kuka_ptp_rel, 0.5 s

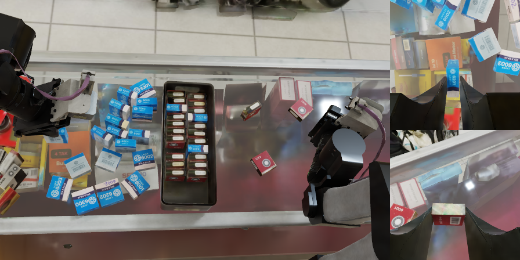R joints -7 97 12 71 23 5, 339 -414 47, 84 -49 -22, -50 -87 1, 40. L joints -17 101 73 -53 32 72, 306 154 76, -3 -55 -84, -100 3 2, 15. Camera -4 12 853, 36 -14 -92, -5 -99 13

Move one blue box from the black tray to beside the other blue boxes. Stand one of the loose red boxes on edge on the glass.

R: PTP_REL {A1 0.07, A2 6.11, A3 -0.44, A4 4.12, A5 -0.05, A6 0.07}
R: GRIP(0.0)
L: PTP_REL {A1 -0.17, A2 0.57, A3 -2.11, A4 1.92, A5 -0.20, A6 -0.03}
L: GRIP(0.0)
